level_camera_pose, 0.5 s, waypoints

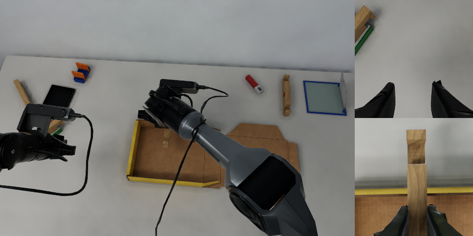R -25 736 367, 2 95 30, 100 0 -9, 14. L -287 661 269, 6 91 41, 99 0 -15, 30. Camera 821, 0 89 46, 100 0 0
R494684342502595530600500491014 L428665317506591541599500485030

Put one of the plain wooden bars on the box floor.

R482682329503595532600500490000 L428665317506591541599500484030
